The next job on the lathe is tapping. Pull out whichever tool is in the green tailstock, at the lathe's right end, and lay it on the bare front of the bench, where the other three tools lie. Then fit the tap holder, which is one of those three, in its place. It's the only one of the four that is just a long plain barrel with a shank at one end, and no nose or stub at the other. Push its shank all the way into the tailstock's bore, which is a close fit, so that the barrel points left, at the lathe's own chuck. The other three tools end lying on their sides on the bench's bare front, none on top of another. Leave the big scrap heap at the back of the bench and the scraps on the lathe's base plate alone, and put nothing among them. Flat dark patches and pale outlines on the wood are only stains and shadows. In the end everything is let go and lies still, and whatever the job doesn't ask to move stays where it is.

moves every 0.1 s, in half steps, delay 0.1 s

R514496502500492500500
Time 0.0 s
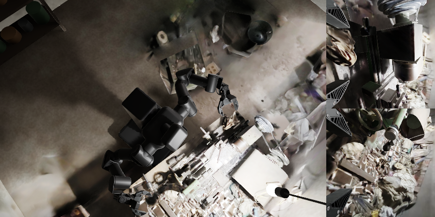C575 R487895179577558474468500405108e417903256 L633897336534558426409501459108e544893408

R526492503500486500500
R558480510500470502491
R585472517500458504491
R609464526496454506484
R619460534494454508488
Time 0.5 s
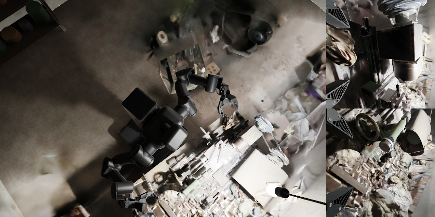C575 R500891181580560492490499400101e416897242 L633897336534558426409501459108e544893408

R620458542490456512485e527432365
R616458546488462514489e539418367
R602466547486468514487
R590470547484472515491
R574478544486480512490
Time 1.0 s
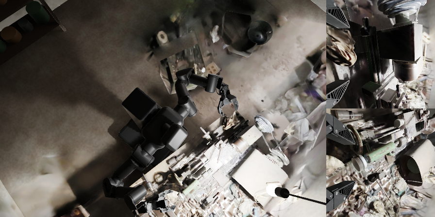C575 R529882193572569513524493403081e425881211 L633897336534558426409501459108e544893408

R559480536486484510494
R549484532488486508495e530420455
R541486529490490508500e519412465
R533490523490492508500
R533490523490492506500
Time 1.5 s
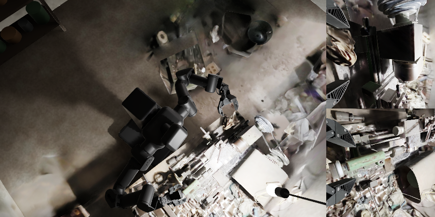C575 R542880202563576515537487408073e435862197 L633897336534558426409501459108e544893408

R531492523490492506500
R531490525490492506500e565478472
R533490527490494504500e555462476
R531490527490494506500
R533492527488494506500
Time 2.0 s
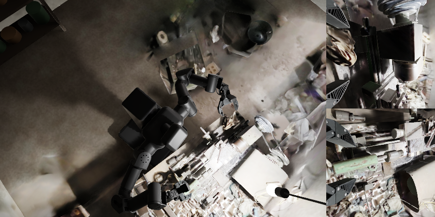C575 R550879209557581512544483412072e448853190 L633897336534558426409501459108e544893408

R535492531486492506500
R537494537484492509500
R541496541482492509500
R548496544480494509500
R548498548478494509500
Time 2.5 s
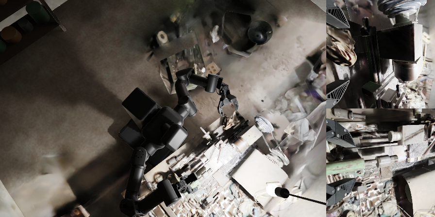C575 R559879218551586505550475417072e465837188 L633897336534558426409501459108e544893408

R550500550476494509500
R552502550474496509500
R546504544476496507500e566400552
R537504537478498505500e552408556
R525500519482500503500
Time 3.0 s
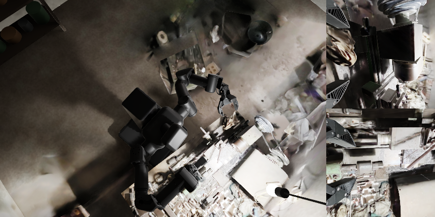C575 R572880232545589490555463425072e485817196 L633897336534558426409501459108e544893408

R514502514488500502500
R508500506
Re498484510
Re494490504
hold
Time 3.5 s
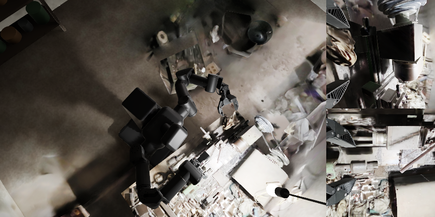C575 R575880234544588484556459428072e490809202 L633897336534558426409501459108e544893408

hold
hold
R502510496
R506518496
R516538491
R522552489
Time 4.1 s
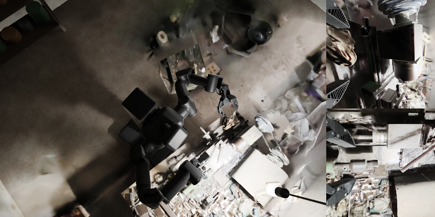C575 R576882233545588483555458428072e491810201 L633897336534558426409501459108e544893408

R520558489e516514495
R520556491e514510500
R516544489
R512538496
R508526498
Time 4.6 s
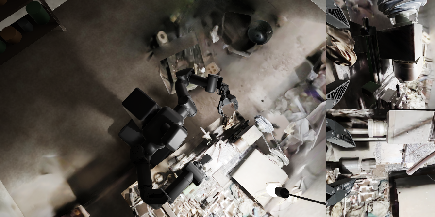C575 R581893231545588483556458428072e495814200 L633897336534558426409501459108e544893408

R506518498
R504508500502500500460
R502506500502500502460
R500502500500500500460e498490506
R498502502500500500460e498488506
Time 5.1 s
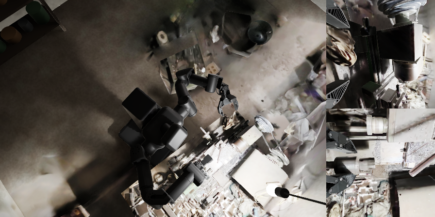C575 R583896230545588484556458428044e496816200 L633897336534558426409501459108e544893408

R496504504500500502460
R496504504502500502460
R496504504502500502460
R496504504
R496504504
R496504504
R496504504
R498502504
R500500504
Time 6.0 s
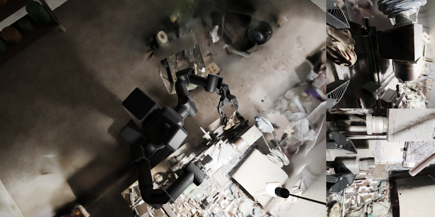C575 R583896230545588483555458428043e496814201 L633897336534558426409501459108e544893408

R504498504
R512496512
R521494517
R535494527
R537494529
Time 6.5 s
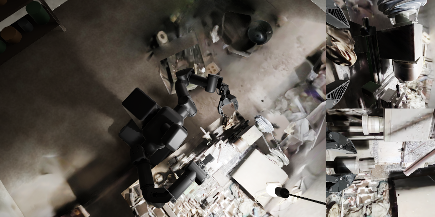C575 R585896232543589484556459428043e499814203 L633897336534558426409501459108e544893408

R541492533
R543492533
R541490533
R537486533
R525478529
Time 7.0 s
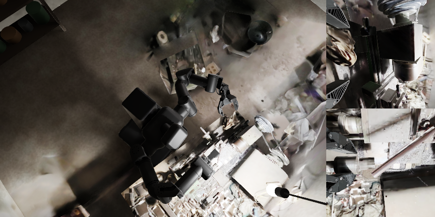C575 R594895239543589484556460428043e508812209 L633897336534558426409501459108e544893408

R513468528
R502456514496500496490
R494450508494500496490
R475452481484502499490
R460454455476504501490
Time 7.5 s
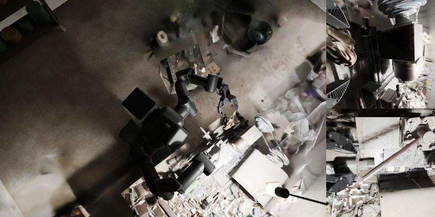C575 R592890244541589482557460428043e509807213 L633897336534558426409501459108e544893408

R428468446484508505490
R404476447496514506490
R385490474514516508490
R382500500528518507490
R381510518536518509490
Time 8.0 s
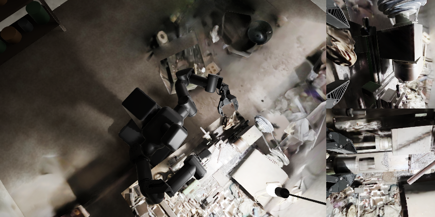C575 R568886237531593480553465423043e493801210 L633897336534558426409501459108e544893408

R381516524538518509490
R381522532538518509490
R381528534538518511490
R385538530538520511490
R387548528536522513490
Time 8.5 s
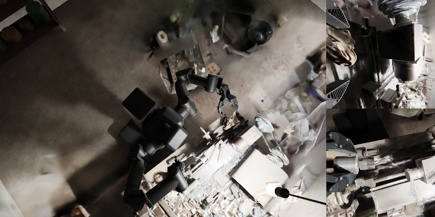C575 R535893246519598510541501409043e466811198 L633897336534558426409501459108e544893408

R396566514530524513490
R404582501526526511490
R423600483516530507490
R437610472510530504490
R457612461498530498490
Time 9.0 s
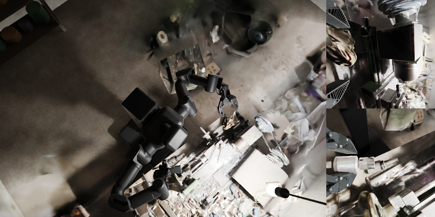C575 R512913245516595526519523405043e438838196 L633897336534558426409501459108e544893408

R466612455488530494490
R478602455482526491490
R483592459480522489490
R489576472484516491490e455526544
R494564488490510494490e477502525
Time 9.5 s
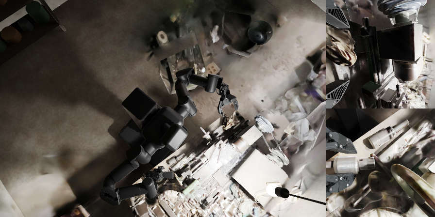C575 R506940231528596506498507400043e419860208 L633897336534558426409501459108e544893408

R490554498
R492546506
R496536504
R498530500
R500520498
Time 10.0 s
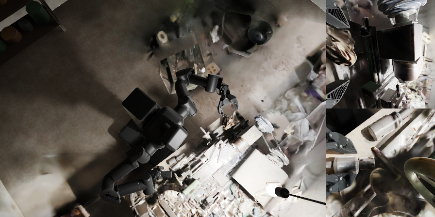C575 R505952231529596503495504400043e417860210 L633897336534558426409501459108e544893408

R500512498
R502504496
hold
hold
hold
